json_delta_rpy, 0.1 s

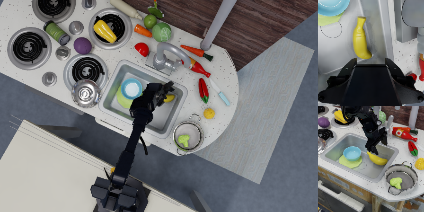R 365 23 95, 28 -15 -95, 93 -21 31, 47. Camera 243 -9 905, 10 4 -99, 43 -90 0

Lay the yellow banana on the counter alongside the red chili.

{"arm": {"position": {"x": 0.1, "y": 2.2, "z": -6.2}, "rotation": {"roll": -0.7, "pitch": -0.4, "yaw": 1.7}}}
